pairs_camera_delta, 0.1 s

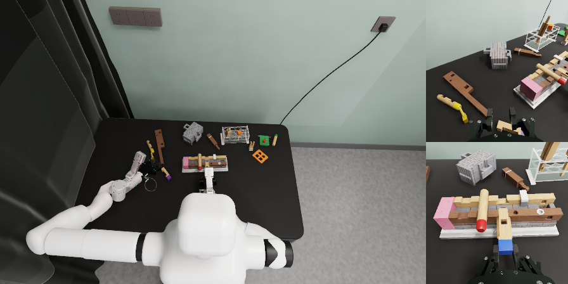R -29 189 1358, -7 -46 89, 100 -4 6, 22. L -296 110 1299, 47 -42 78, 85 46 -26, 28. Camera 1309, 3 -53 -85

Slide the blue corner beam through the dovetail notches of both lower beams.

R: position x=+0 y=-11 z=+5 rotation rx=+0.1 ry=+0.0 rz=+0.1 grip=-2 | L: position x=+0 y=+0 z=+0 grip=+1
